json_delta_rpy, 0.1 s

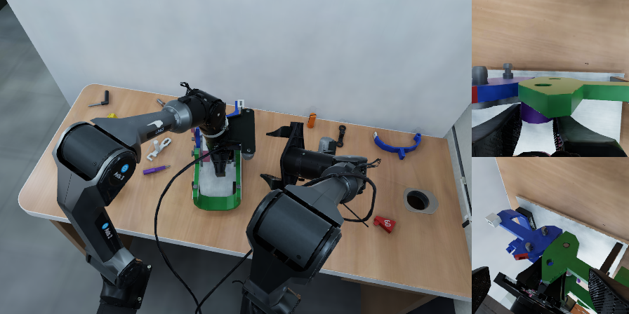R 297 -107 140, 47 66 -59, -78 0 -63, 90. L 322 1 77, 21 -13 -97, -96 -21 -18, 29. Camera -178 -117 807, 56 11 -82, 20 -98 1

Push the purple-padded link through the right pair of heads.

{"left": {"position": {"x": 0.3, "y": 1.5, "z": 0.1}, "rotation": {"roll": 0.1, "pitch": -0.2, "yaw": 0.0}, "grip": 0.00}}
